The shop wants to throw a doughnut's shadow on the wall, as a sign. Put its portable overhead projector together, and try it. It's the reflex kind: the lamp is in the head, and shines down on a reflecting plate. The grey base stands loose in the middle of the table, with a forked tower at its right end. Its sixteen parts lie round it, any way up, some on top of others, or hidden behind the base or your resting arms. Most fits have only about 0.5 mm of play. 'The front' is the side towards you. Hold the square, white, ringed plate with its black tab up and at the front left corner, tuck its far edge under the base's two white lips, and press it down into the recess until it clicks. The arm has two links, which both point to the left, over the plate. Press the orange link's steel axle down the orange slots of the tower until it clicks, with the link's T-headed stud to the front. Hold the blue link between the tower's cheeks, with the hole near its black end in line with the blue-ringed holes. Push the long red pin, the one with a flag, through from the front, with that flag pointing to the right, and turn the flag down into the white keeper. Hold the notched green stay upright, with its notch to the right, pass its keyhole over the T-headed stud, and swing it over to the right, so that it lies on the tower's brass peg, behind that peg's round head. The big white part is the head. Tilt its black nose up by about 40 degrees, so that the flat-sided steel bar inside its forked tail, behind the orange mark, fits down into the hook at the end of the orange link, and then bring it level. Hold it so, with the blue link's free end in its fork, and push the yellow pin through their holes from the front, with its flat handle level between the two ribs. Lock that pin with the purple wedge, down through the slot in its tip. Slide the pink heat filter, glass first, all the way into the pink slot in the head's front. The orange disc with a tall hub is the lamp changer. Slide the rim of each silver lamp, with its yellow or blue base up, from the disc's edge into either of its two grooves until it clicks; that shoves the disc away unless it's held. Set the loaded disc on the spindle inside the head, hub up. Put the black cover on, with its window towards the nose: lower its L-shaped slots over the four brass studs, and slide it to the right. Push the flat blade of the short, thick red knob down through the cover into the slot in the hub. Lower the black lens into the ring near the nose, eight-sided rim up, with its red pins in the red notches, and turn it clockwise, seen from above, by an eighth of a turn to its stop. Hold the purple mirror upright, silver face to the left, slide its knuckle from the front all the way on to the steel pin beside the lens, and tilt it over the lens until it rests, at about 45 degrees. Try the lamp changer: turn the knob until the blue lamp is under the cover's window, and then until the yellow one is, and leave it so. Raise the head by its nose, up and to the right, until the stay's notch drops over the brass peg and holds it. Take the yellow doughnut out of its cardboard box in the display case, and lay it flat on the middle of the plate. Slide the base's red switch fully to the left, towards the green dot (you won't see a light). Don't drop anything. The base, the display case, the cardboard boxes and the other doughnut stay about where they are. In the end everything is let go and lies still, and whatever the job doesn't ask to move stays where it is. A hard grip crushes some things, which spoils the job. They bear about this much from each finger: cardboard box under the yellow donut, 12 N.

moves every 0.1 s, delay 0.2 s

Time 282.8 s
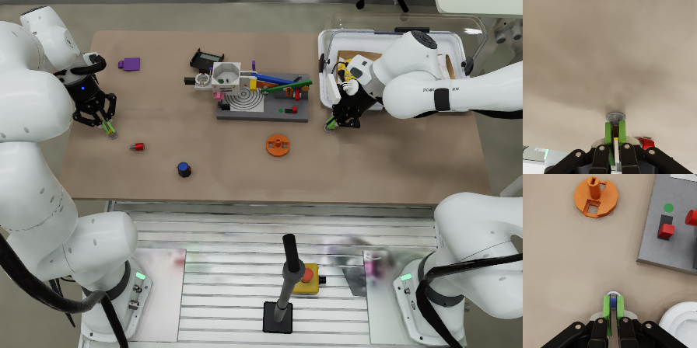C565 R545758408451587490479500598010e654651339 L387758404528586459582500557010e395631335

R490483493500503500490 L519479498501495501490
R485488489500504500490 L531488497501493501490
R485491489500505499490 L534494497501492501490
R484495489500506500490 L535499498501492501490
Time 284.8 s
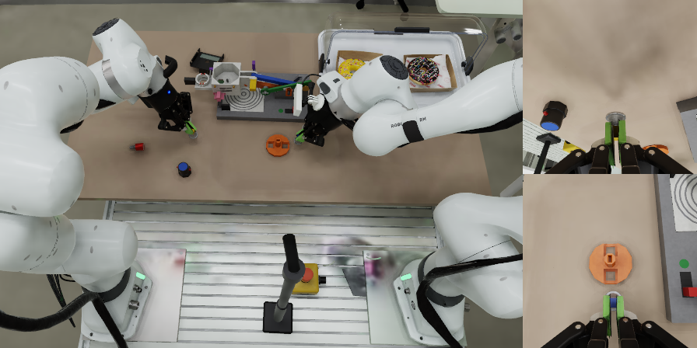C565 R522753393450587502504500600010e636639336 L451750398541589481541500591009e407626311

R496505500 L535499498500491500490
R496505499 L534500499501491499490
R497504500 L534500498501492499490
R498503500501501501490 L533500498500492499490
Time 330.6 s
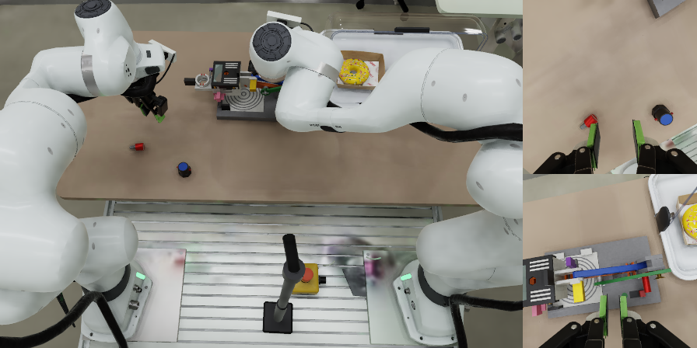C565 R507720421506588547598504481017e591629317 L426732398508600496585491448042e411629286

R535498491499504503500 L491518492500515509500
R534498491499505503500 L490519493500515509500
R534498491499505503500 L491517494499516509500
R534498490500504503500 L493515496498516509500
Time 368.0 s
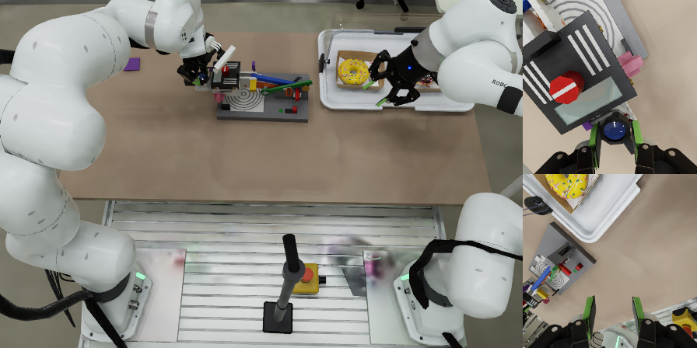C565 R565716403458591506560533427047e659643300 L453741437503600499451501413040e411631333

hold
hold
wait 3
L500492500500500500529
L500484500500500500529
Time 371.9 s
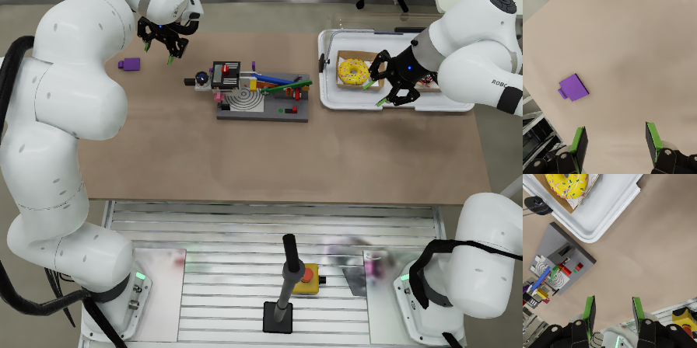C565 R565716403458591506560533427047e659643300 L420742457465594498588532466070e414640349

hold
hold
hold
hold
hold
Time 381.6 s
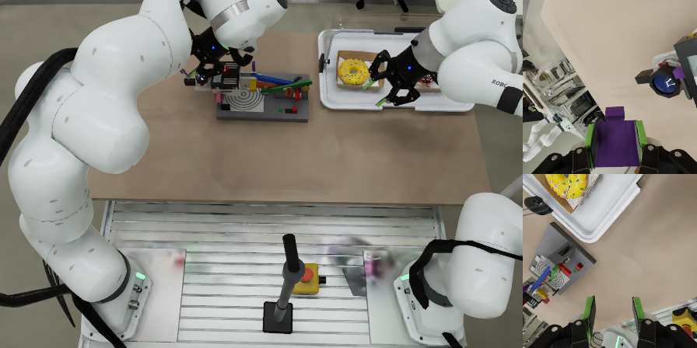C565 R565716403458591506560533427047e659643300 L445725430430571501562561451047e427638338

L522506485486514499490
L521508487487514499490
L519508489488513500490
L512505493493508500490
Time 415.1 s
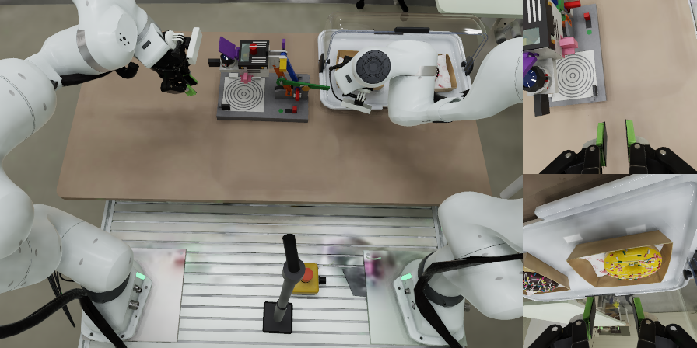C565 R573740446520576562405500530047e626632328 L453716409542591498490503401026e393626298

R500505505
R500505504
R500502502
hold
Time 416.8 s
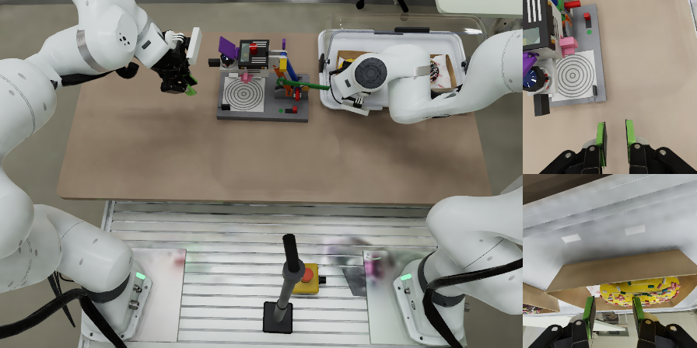C565 R575753453519575563404500530047e628639341 L453716409542591498490503401026e393626298

R500508504
R501507504
R500506503
R499503501
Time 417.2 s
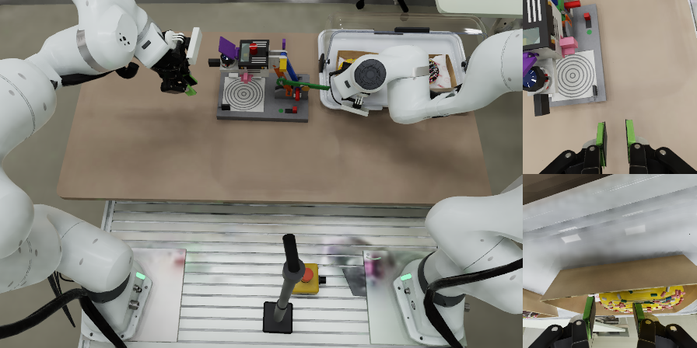C565 R575756454519575563404500530047e629640344 L453716409542591498490503401026e393626298

hold
hold
hold
R500500500500500499460
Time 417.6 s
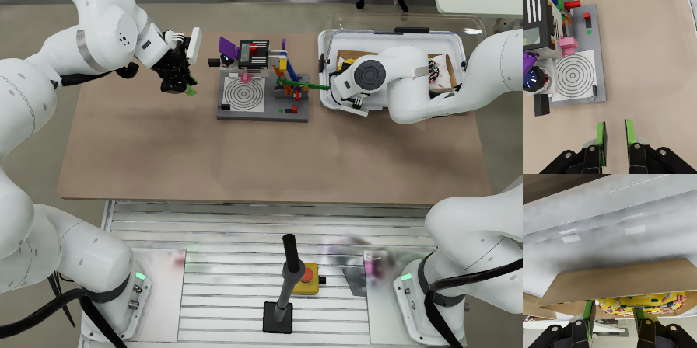C565 R575757455519575563404500530047e629641345 L453716409542591498490503401026e393626298

R500500500500500499460
R500500500500500500460
R500501500500500500464
R501501499500500500467
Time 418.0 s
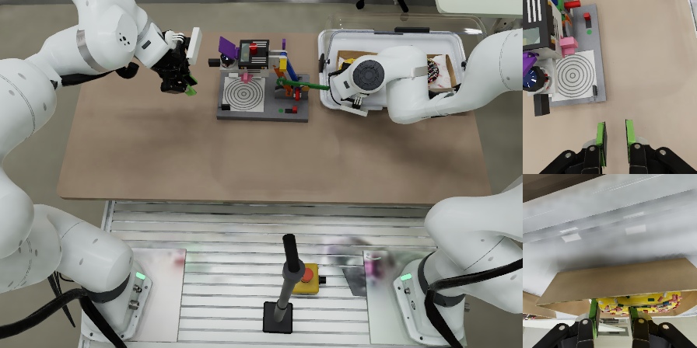C565 R575757455520575563404500530035e629641345 L453716409542591498490503401026e393626298

R501501499500500500468
R500501499500500500469
R500501499500500500469
R500493500 L495499499
R500485500 L490498499499499500500
R499472497 L486497498498498500500
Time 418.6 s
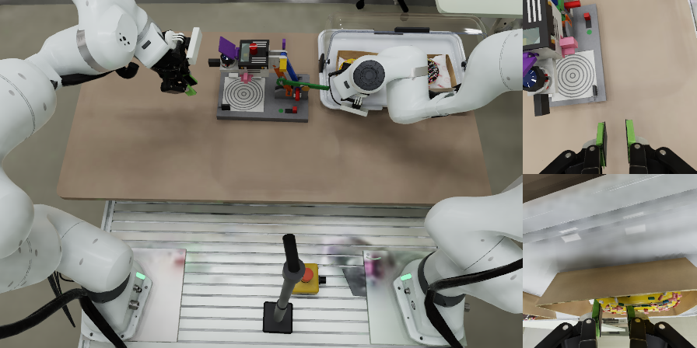C565 R575757455520575563404500530031e629640344 L453716409542591498490503401026e393626297

R498465494 L486497498498497500500
R495472482 L485496498498497500500
R492482473 L484496497498497500500
R490487467 L482496497498496500500
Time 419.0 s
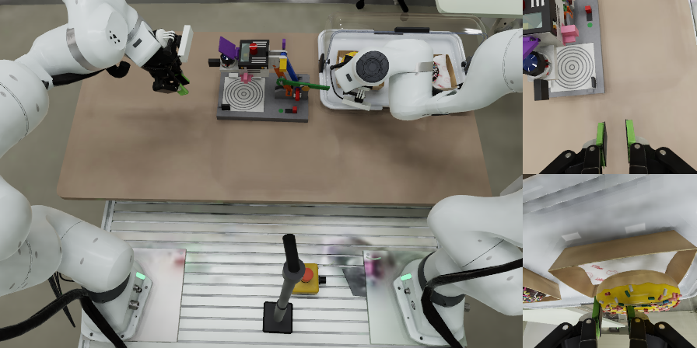C565 R575746453520575563405500530030e625635336 L448715409542591498493501400026e392627296

R490484470500502500490 L484497497498496500500
R490480473501503500490 L485497497498497500500
R490477474501504499490 L485497498498498500500
R490474475501504499490 L486496498498497500500
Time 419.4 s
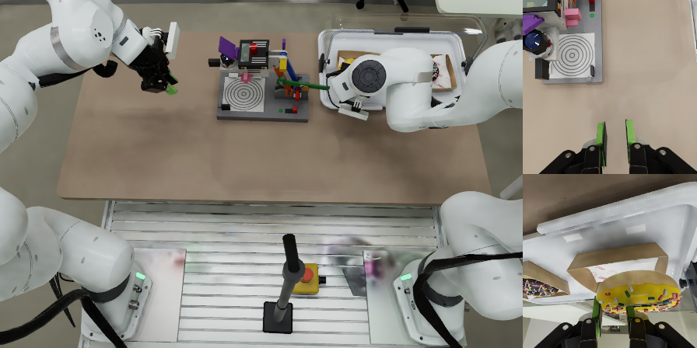C565 R570741441521575563405500531030e620630325 L441713408542591498499499400026e391627293

R490474477500504499490 L486496498498497500500
R489473478501503500490 L487496498499498500500
R490472479501503500490 L488497498499498500500
R490472478501503500490 L489497498499498500500
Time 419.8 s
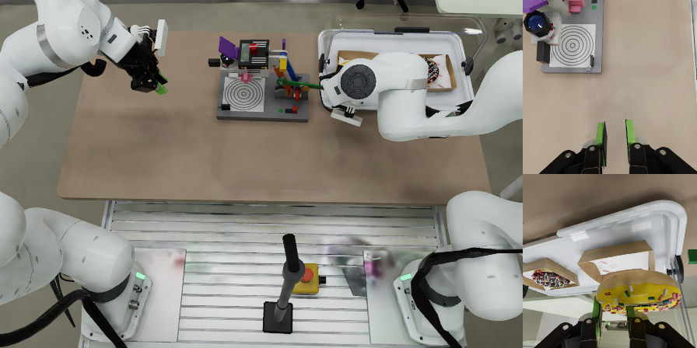C565 R566731431525574563407501536030e630631321 L435712407542591498503496400026e391627291

R489472478500503499490 L489497498498498500500
R487474478500503499490 L489498498498498500500
R485475479501503500490 L489497499499498500500
R481478479501503500490 L491497499499498500500
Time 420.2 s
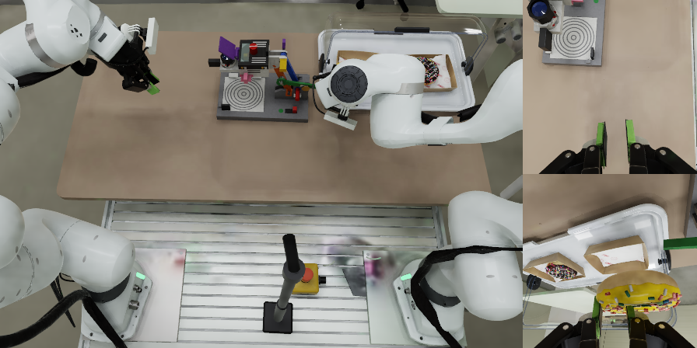C565 R560720422528573562408502540030e635631317 L429711407542591498507494400026e390628290

R479480478501504500490 L491497498499498499500
R475484479501504499490 L492498499
R473487481501503499490 L492498499499498500500
R470492482501503499490 L493498499
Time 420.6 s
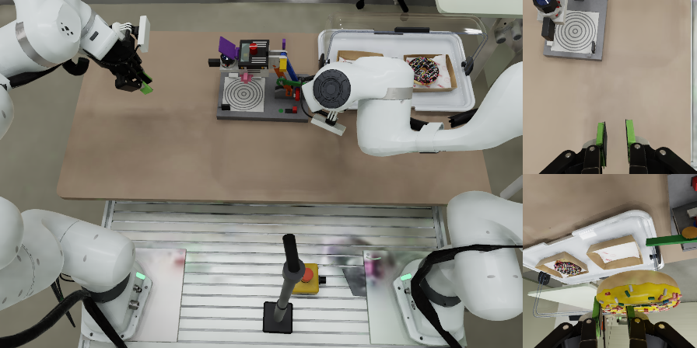C565 R553713414531572562410501544030e633631316 L426710407542591498510494401026e390628289

R470493483501504500490 L493498499499499500500
R469495484501504500490 L493498499
R468497484500503500490 L493498499499499499500
R468499485500503500490 L494498499
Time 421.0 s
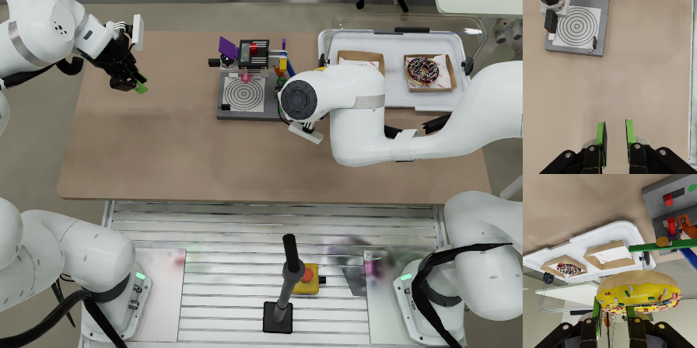C565 R540710406535570562412501548030e620628316 L423709406542591498512493401026e390628289

R468500486501504499490 L495498499499499500500
R467505488501504499490 L496498499
R467509490501503500490 L496498499499499500500
R470515496501503500490 L496498499
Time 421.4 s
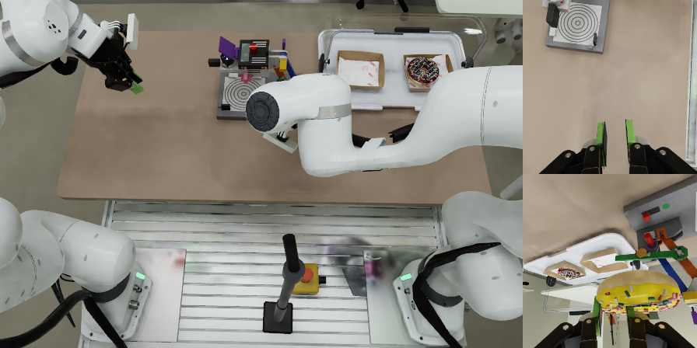C565 R529711402538570561414501552030e607626315 L421709406542591498513492401026e390628288

R473519500501503500490 L496499499
R476525505501503500490 L497499500
R479527507501503500490 L497499500499499500500
R484528510501503500490 L497499500
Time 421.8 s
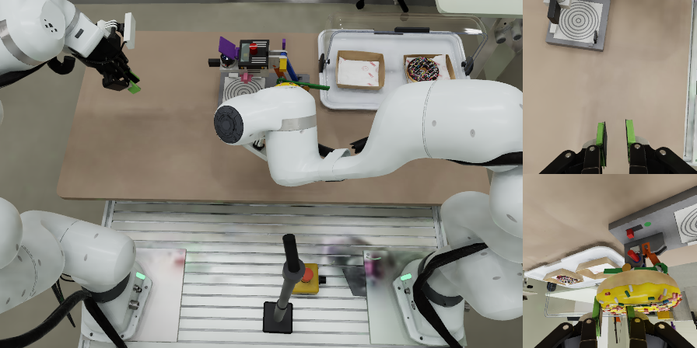C565 R516720401542568561417501556030e588628312 L419709406542591498515491401026e390628288

R485527512501503500490 L497499500
R485527513501503500490 L498499500
R485528513 L498499500
R483527514501502500490
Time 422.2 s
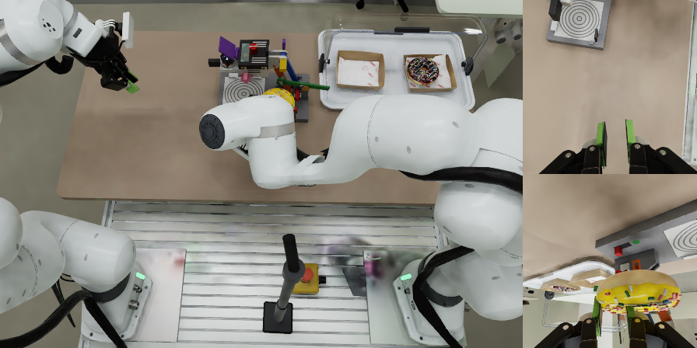C565 R512731405545566560419501559030e575633311 L419708406542591498516491402026e390628288

R482525516501503500490
R487513510
R486509510
R487506510500501501490 L499500500
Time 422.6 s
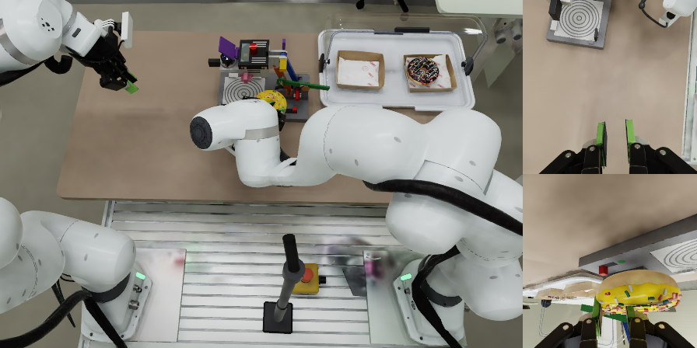C565 R506743412548564560422500562030e561641312 L418708406542591498516491402026e390628288

R485509515
R489508508
R490502504
R492499505
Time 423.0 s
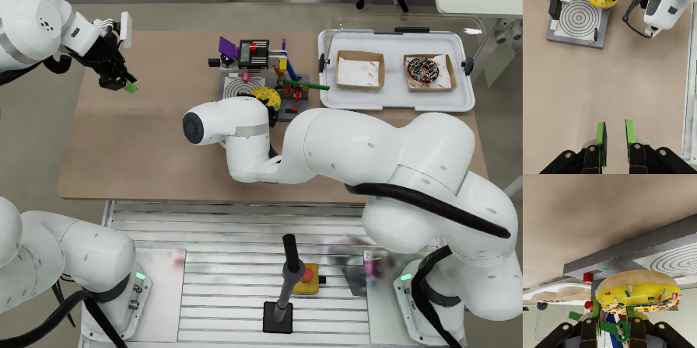C565 R503745417548564560423500563030e555645313 L418708406542591498516490402026e390628288

R491501508
R491503506
R491502504
R492501504
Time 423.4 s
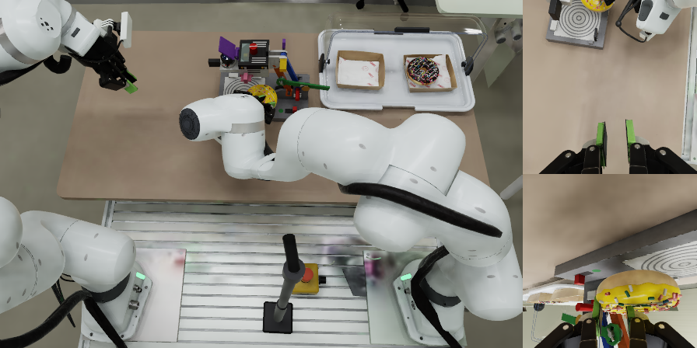C565 R500746420548564560423500563030e553648315 L418708406542591498515490402026e390628288

R493501505
R493501505
R494501502e495505497
R496500499e496503496
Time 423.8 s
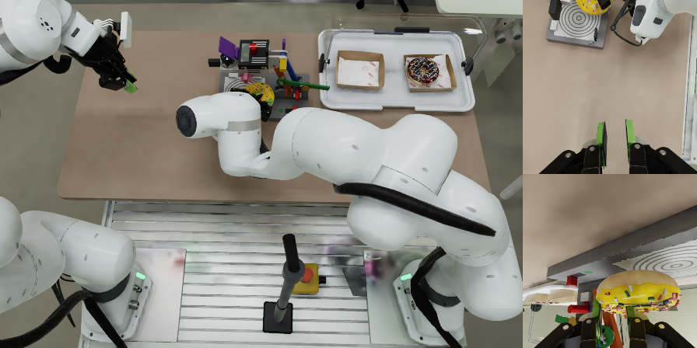C565 R499746422548564559423500563030e551650315 L418708406542591498515490402026e390628288

R496500498
R497499498
hold
R498500499
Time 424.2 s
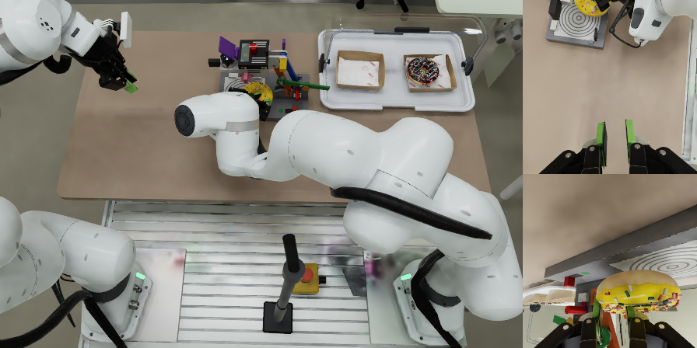C565 R498747422548564559423500563030e550651315 L418708406542591498515490402026e390628288

R498500499
hold
hold
hold
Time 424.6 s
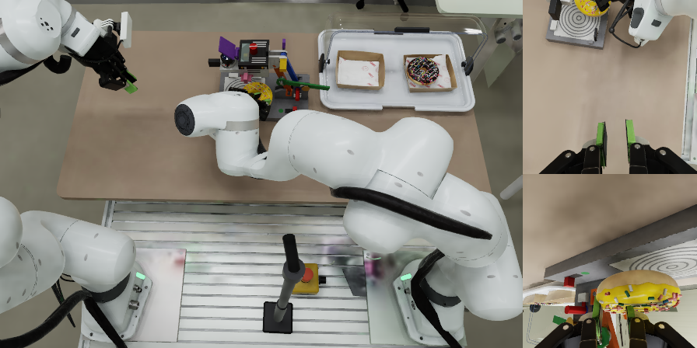C565 R498747422548565559422500563030e549651315 L418708406542591498515490402026e390628288

hold
R496501505
R492502510
R490503513
R490504513
R490503511
R491502512
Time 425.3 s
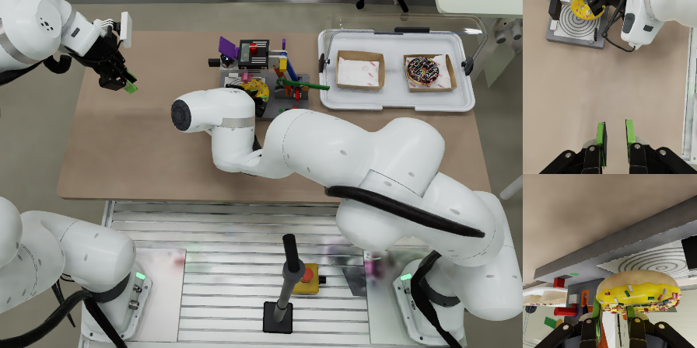C565 R495748426548565559422499563030e547655317 L418708406542591498515490402026e390628288

R495502507
R496501506
R495501505
R494501507
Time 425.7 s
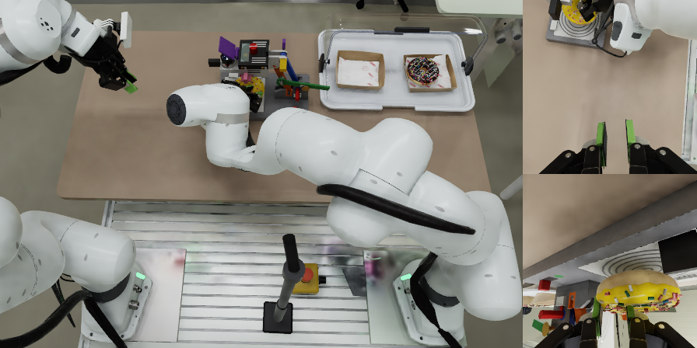C565 R492748430548565559422500563030e545658319 L418708406542591498515490402026e390628288

R496502506
R498503503
R498505502
R498507503
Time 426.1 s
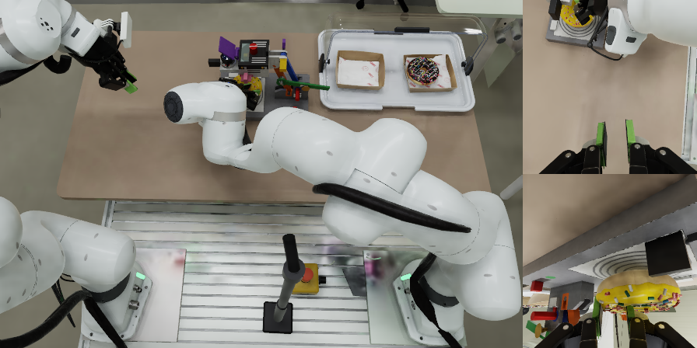C565 R490749432548565559422500563030e543660320 L418708406542591498515490402026e390628288

R498505503
R499502502
hold
hold
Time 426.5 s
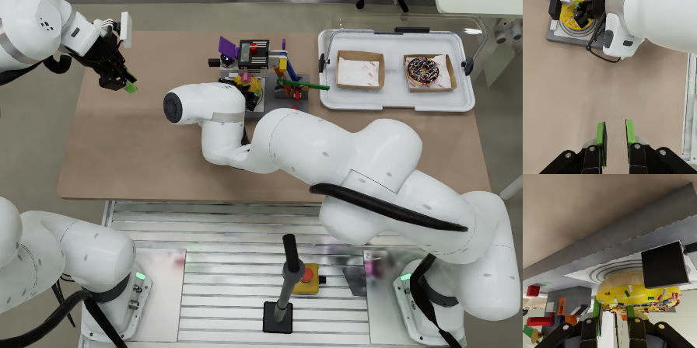C565 R490751433548565559422500563030e542662321 L418708406542591498515490402026e390628288

hold
R500500500500500500514
R500500500500500500514
R500500500500500500514
R500500500500500500507
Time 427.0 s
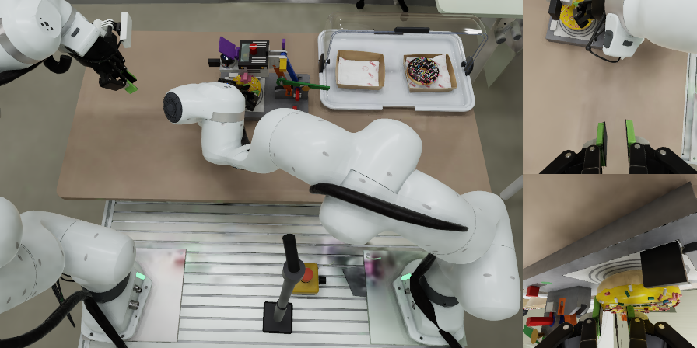C565 R490751433548565559422500563033e542662321 L418708406542591498515490402026e390628288

hold
hold
R497493497
R495486493
R490478485
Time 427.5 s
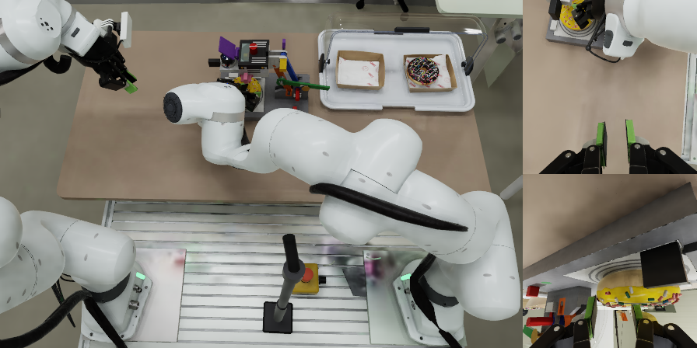C565 R490751433548565559422500563044e543662321 L418708406542591498516490402026e390628288

R487475480
R490477475499498500500
R495479473499496500500
R503481471499495501500
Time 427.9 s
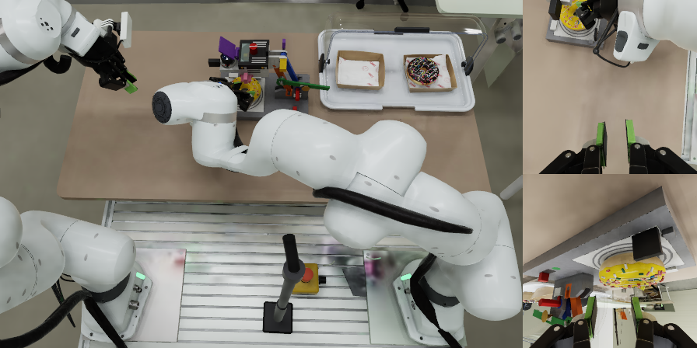C565 R485742427547565559422500563044e544658318 L418708406542591498515490402026e390628288

R506483470500494501500
R511486470500494500500
R514487470500495500500
R518488472500495501500
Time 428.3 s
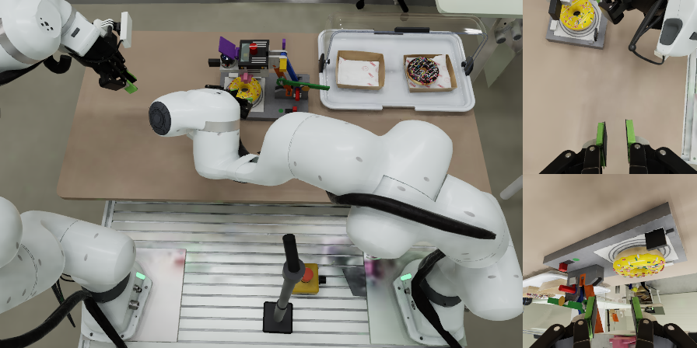C565 R485733413542567562417500556044e553647312 L418708406542591498515490402026e390628288

R522489474500494501500
R529494480500494500500
R532497484500495500500
R534501493500495501500
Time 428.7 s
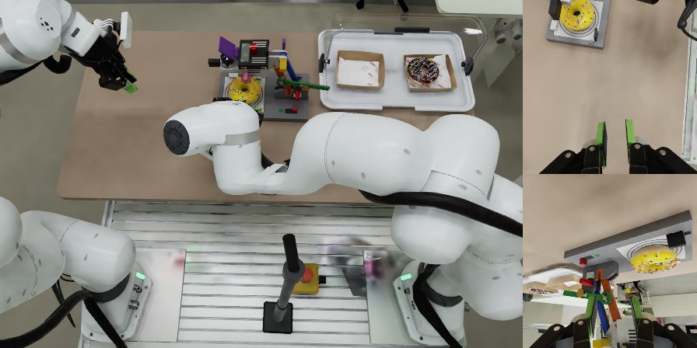C565 R492729403537567564413500550044e565638309 L418708406542591498515490402026e390628288

R535503497500494501500
R533509507500494501500
R529514514500494501500
R521518523500494500500
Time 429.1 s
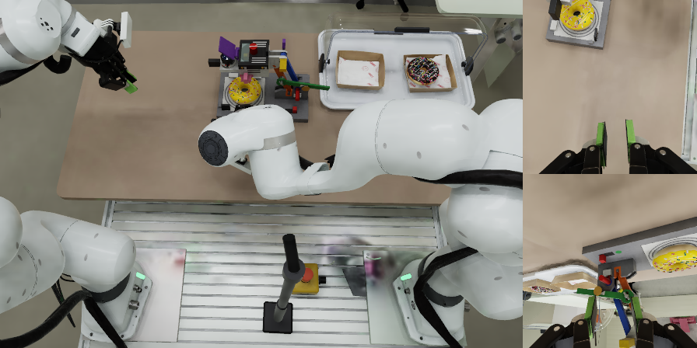C565 R505729400532568566410500543044e580630310 L418708406542591498515490402026e390628288

R516519526500494500500
R506511516500497500500
R505512513500497500500
R504512513501497500500
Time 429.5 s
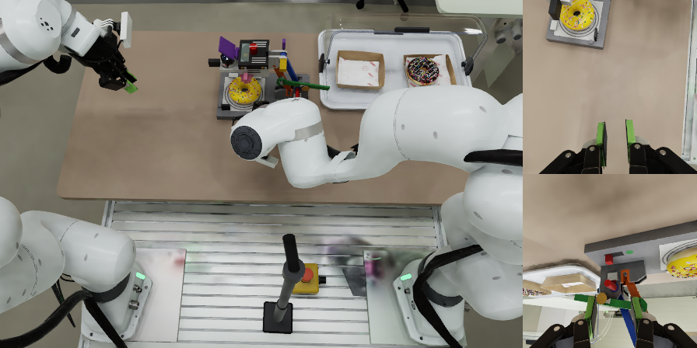C565 R514735408527568568407500536044e586629313 L418708406542591498516490402026e390628288

R507515518501496501500
R504509511
R502507505
R502509505
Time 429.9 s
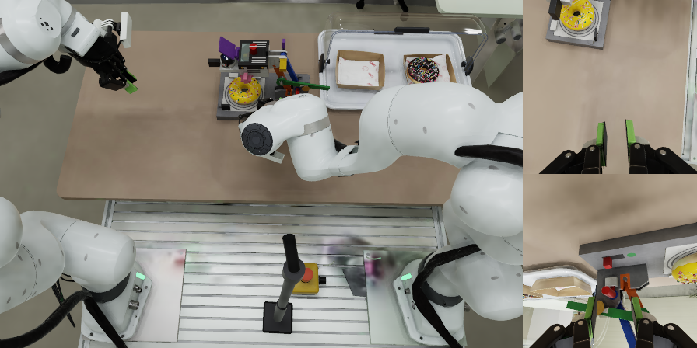C565 R516740414524568570405500532044e584630314 L418708406542591498516490402026e390628288

R502511507
R501509506500499500500
R501506504
R502506504
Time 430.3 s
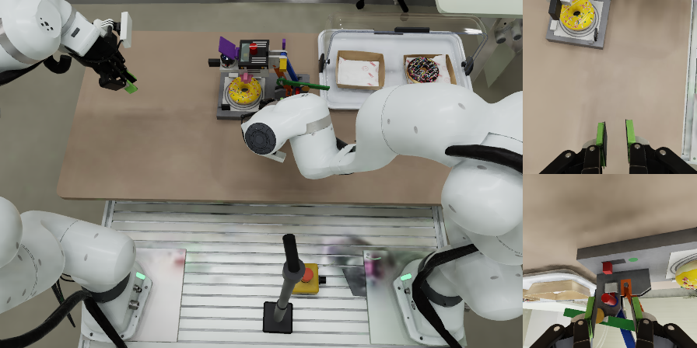C565 R517743416523568570405500532044e581631315 L418708406542591498515490402026e390628288

R502507505
R501507505
R500505503
R500502501
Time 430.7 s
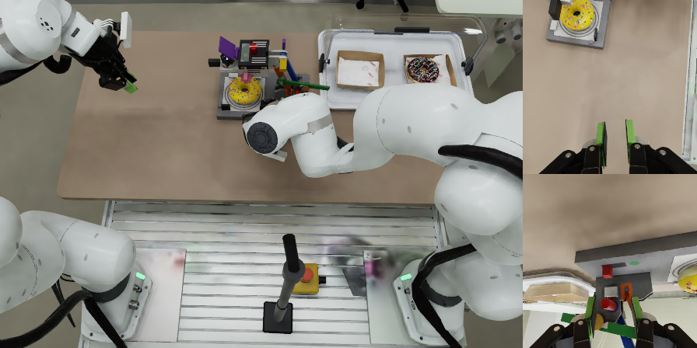C565 R517745418523568570405500531044e580631315 L418708406542591498515490402026e390628288

hold
hold
R501508503500499500500
R502515506
R503518508
